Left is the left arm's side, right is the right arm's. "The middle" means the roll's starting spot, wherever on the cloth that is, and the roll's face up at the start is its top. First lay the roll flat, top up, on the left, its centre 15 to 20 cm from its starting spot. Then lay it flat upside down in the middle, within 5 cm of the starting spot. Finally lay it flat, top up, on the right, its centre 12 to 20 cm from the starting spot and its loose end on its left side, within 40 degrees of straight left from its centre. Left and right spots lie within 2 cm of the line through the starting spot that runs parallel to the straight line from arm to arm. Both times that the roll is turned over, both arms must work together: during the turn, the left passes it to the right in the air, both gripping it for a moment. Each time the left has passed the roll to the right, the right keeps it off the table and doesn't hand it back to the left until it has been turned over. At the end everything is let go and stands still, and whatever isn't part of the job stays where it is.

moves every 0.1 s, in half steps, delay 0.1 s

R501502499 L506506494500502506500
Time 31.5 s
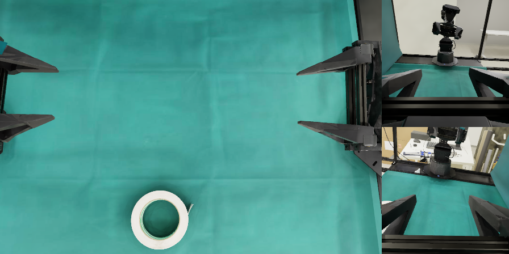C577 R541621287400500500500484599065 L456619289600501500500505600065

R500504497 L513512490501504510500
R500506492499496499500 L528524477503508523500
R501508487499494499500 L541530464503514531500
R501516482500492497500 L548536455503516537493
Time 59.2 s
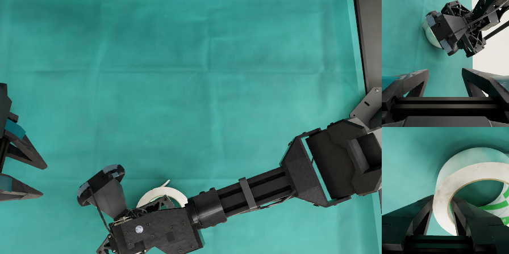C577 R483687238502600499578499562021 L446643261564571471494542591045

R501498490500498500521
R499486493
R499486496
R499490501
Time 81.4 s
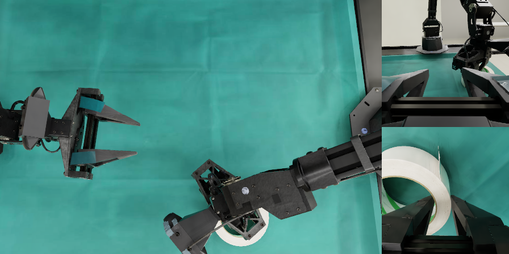C577 R521686253501600500436500577019 L481652279599501490510500599045

R501502493
R501502493
R503502492
R501504493
R501502493
R503504494
R503502494
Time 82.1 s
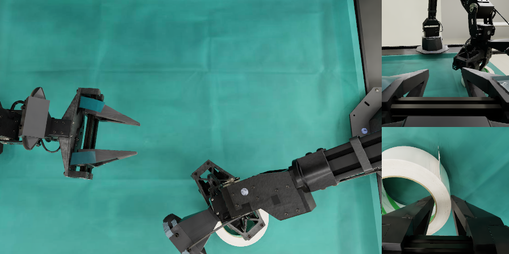C577 R521686253502600501435500576019 L481652279599501490510500599045

R503502494
R503502494
R503502494
R503502494499498499527
R503502494499498499527
R503502494500498500521
R497498503
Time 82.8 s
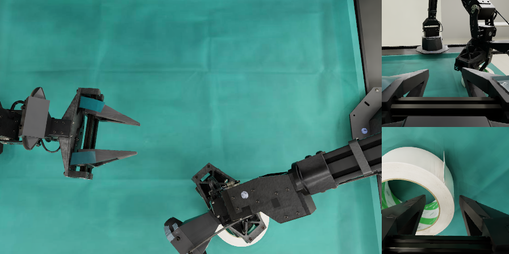C577 R522687251502600500434501575044 L481652279599501490510500599045

R497498506
R497498506
R497498506
R499490504
R500480503
R499456501
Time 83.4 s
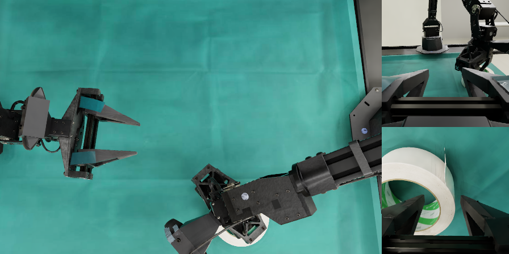C577 R522687252502600501434501575044 L481652279599501490510500599045

R497434503
R496412501
R496404501
R497420503
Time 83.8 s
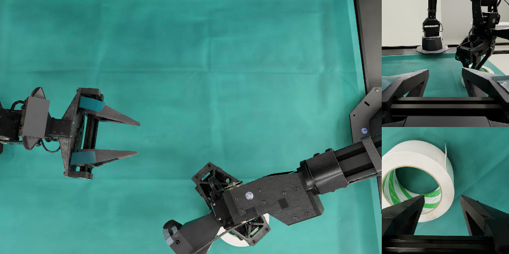C577 R522678252503600501434501575044 L481652279599501490510500599045

R499440501
R500466503
R499478501
R499484501
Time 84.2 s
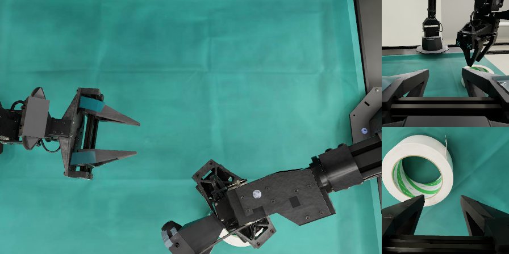C577 R522670252503600501434501575044 L481652279599501490510500599045

R499486501
R499488501
R499488501
R499490501
